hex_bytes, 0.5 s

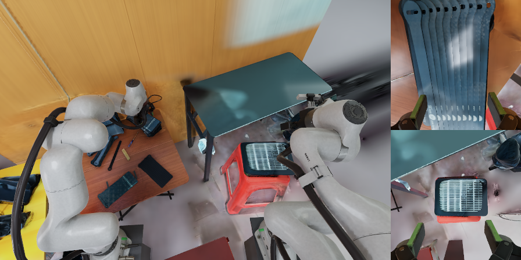R 410 751 523, -4 88 47, 100 2 5, 91. L -312 1076 814, -1 100 8, 59 -6 80, 91. Camera 1140, -1 82 57, 100 1 0

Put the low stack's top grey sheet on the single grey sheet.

8008008008008008000008867B57FF7FC8027DD000
